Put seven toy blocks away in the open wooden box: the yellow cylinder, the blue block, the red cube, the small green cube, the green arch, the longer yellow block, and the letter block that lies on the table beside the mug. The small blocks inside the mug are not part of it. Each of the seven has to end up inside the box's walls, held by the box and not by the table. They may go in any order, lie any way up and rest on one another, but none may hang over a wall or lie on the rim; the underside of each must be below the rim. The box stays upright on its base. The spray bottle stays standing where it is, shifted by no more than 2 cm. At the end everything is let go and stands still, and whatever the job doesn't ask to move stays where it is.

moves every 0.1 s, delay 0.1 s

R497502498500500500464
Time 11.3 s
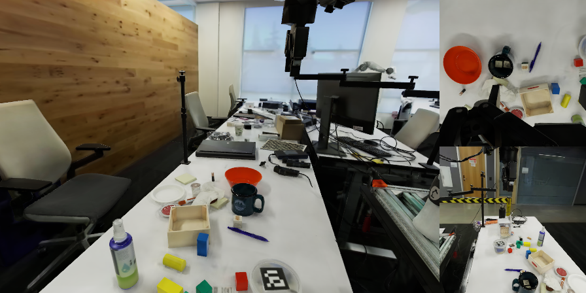C518 R548503395504599512486513402088e661430355

R493504495500501500464
R477516484499503500466
R461527473498505501476
R443545460497508501485
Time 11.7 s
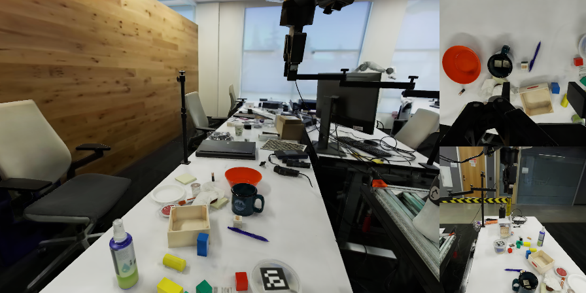C518 R545505393504599512485513402062e658430355

R430559452496509501495
R423570449496510500500
R419575448495511500500
R417577448495512500500
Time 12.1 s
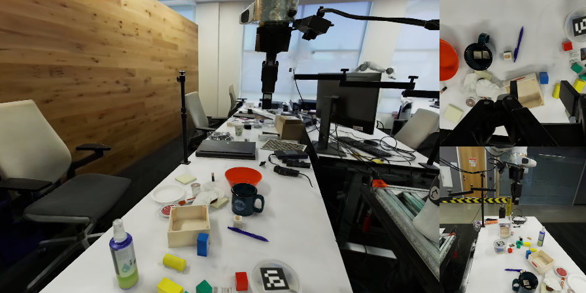C518 R528522379503599510477511403051e643430357

R416577449495512501500
R416577449495512501500
R415576449495512501500
R414576450496512501500
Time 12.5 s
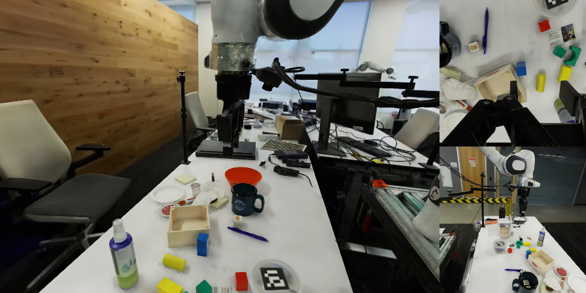C518 R506546363502600505467506406052e617436360

R413577451497511501500
R419578456498510501500
R424579461499509501500
R441580475500507501500
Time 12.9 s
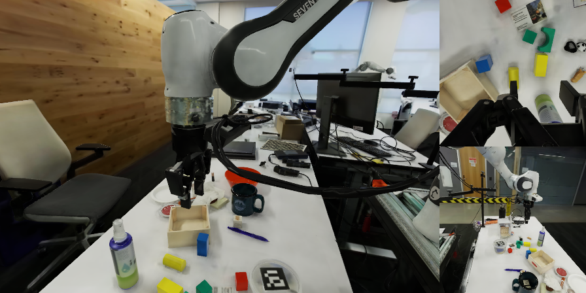C518 R485569347502600500457501410052e593451360

R456580486501505501500
R471577497502503501500
R480573503503502501500
R485559504503501502500
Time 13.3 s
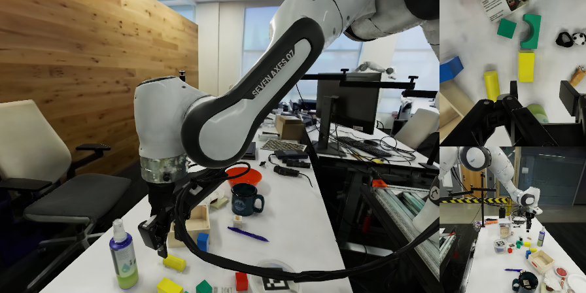C518 R475594341502600498453499412052e578469358

R487548504503501502500
R488530503503500502500
R489516503
R490505502
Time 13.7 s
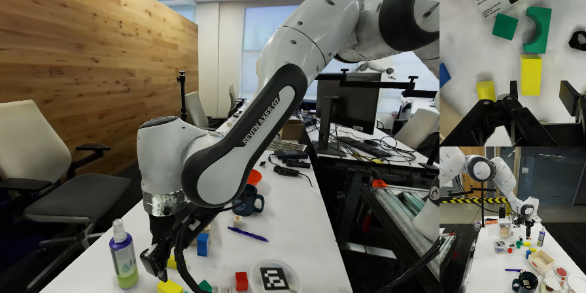C518 R475609341501600498452499412052e573478357

R491500503
R492498503
R493499504
R495500504
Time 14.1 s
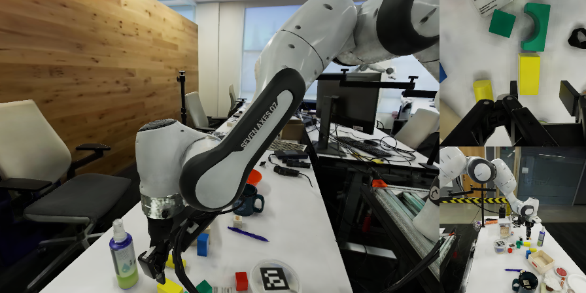C518 R473610341501600498453499412052e572480357

R495500504
R495500504
R495500503
R495500503
R496500503
R496500504
R496500504
R496500504
R496500504
R496500503
R497501501
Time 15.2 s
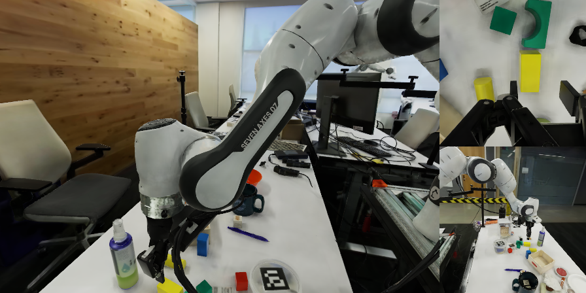C518 R473610342500600500453500412052e572480357

R498501501
hold
hold
hold
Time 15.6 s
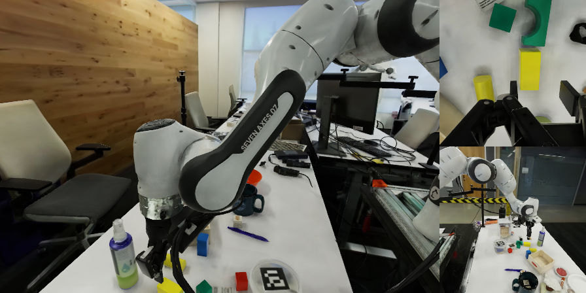C518 R472610342500600500453500412052e572480356

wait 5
R499508500
R497515500
R495527501
R494535501500499499500
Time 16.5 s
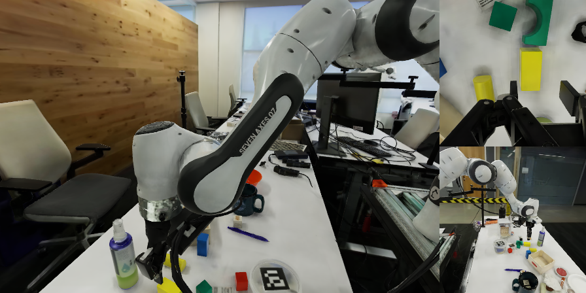C518 R472611342500600501453501412052e572482356

R494538501
R495538500
R496531500
R497523499
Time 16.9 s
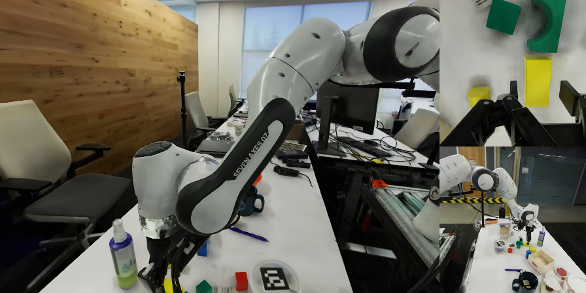C518 R472623343503600501452502412052e569490356

R497513499499499503460
R498505499499499503460
R500486500499499503460
R503469500499499502460
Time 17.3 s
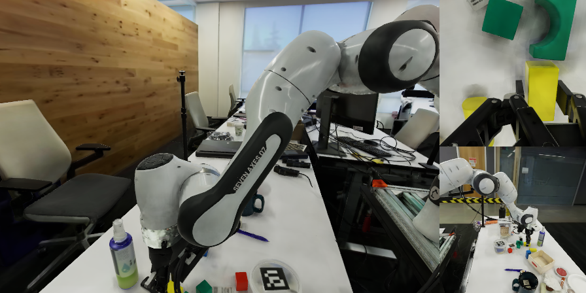C518 R473628343502600501452502412040e568494356

R512450505499498502469
R523435511499496501470
R526429532499489500470
R525428551499483499470
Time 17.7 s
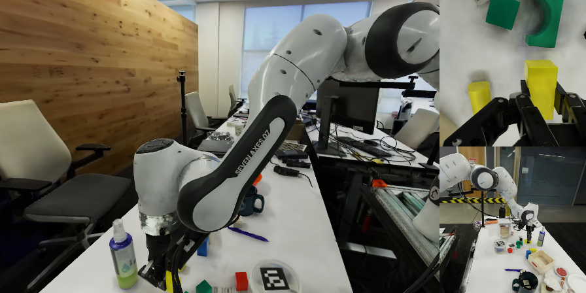C518 R471620343500600501453501412029e569488356

R516444572499476498490
R507461583498471498490
R505480588497468499490
R504493587497467499490
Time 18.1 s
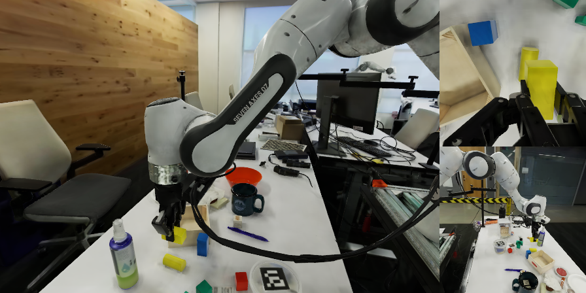C518 R472602366500600503474503404029e575476366

R502507578497469499490
R497517568497471500490
R493522543497478500490
R492523524497484501490
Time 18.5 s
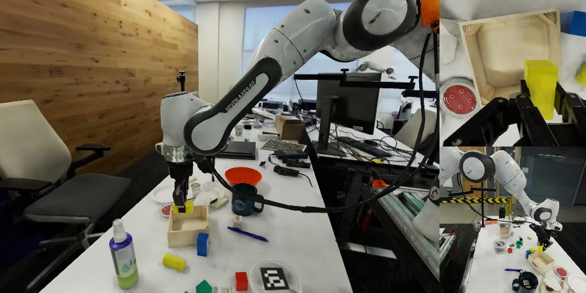C518 R474603393501600503501503400029e576478378

R491515506497489501490
R492507497497493501490
R493500494497495501490
R495497495498496501490
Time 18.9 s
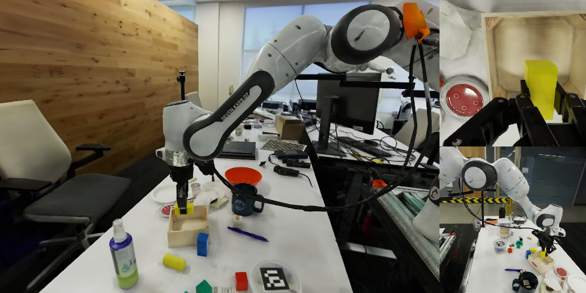C518 R473608398501600502510502400029e575483382

R496496497498496501490
R497497497498497501490
R498498497498497501490
R498498497498497501490
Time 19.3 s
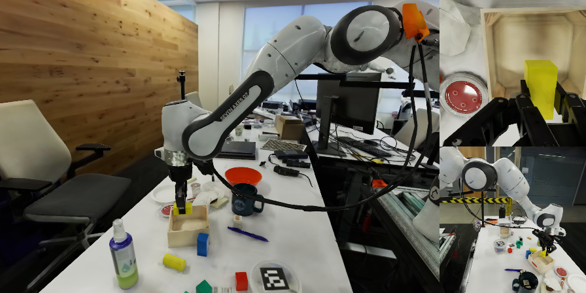C518 R472608398501600502510502401029e575484382

R499498497498497501490
R499498497498497501490
R499498497498497501490
R498498497498497501490
R499498497498497501490
R499498498498498501490
R499498498
R499498498
R499498498
R499498498
R499498499
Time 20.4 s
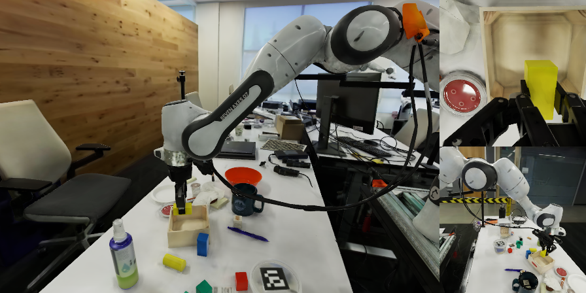C518 R472608397501600502512502401029e575484382

hold
hold
hold
hold
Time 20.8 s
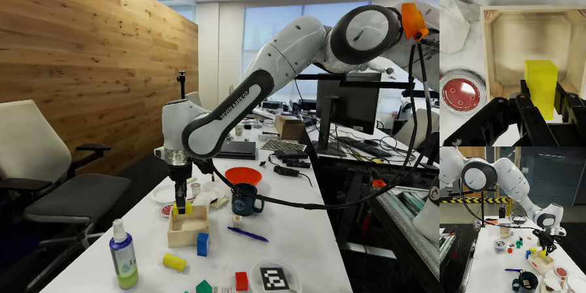C518 R472607397500600501513501401029e575484383

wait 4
R498506501
R495512501
R494521501499499500490
R492529502
R492536502
R492539502
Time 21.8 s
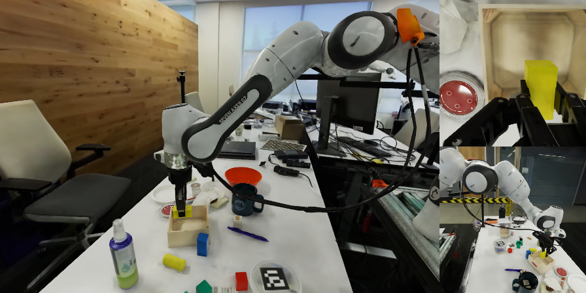C518 R472612397501600500514500401029e574487383

R492538501
R493536501
R494528501
R496521501
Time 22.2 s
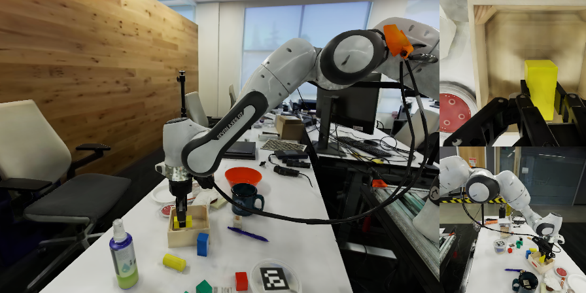C518 R472622397501600498513498401029e572494384

R497513501
R498507501
R497504501503500501514
R497503501503499501514
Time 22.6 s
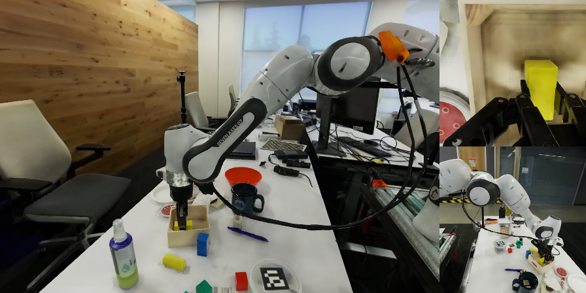C518 R472626397501600498513498401029e572497384

R498503501503499500514
R499503502503500500509
R499503502
R499503502
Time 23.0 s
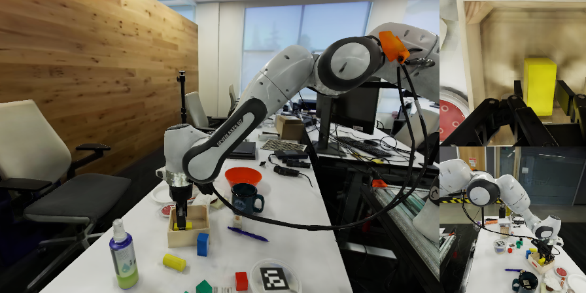C518 R471625397500600498513498401043e572497384

R499503502
R499503502
R499503502
R499502501
R499502501
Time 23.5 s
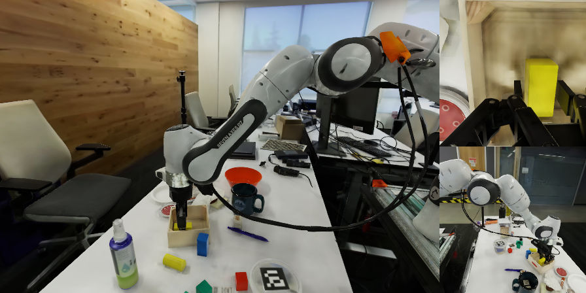C518 R471626397500600500514500401043e571497383

R502486501
R506471500
R515454498
R525439495
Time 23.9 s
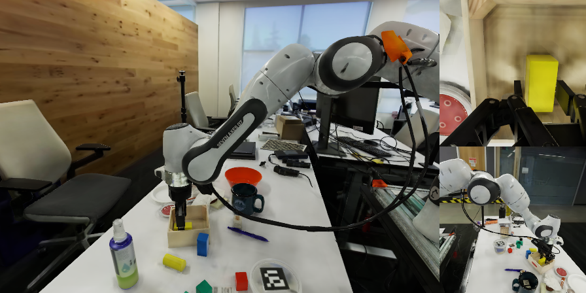C518 R470625397500600501514501401043e571497382

R530436484499497499500
R532438475499494498500
R533455453498486498500
R533472436498479497500
